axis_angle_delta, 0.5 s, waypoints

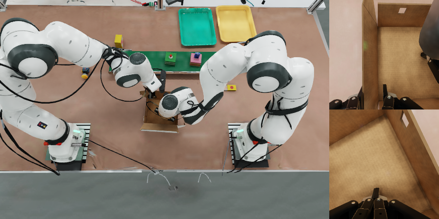R 109 -25 16, 12 6 -99, -51 -85 -11, 0. L 238 29 70, -6 -19 -98, -100 8 4, 33. Camera -224 -12 1124, 33 -2 -95, -1 -100 1

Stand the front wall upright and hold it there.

right position: -0.5 -0.2 -0.8; rotation: -0.61 0.72 0.32 1.1
left position: -0.7 1.4 0.9; rotation: 0.14 -0.99 0.05 4.0; gripper: 2.0
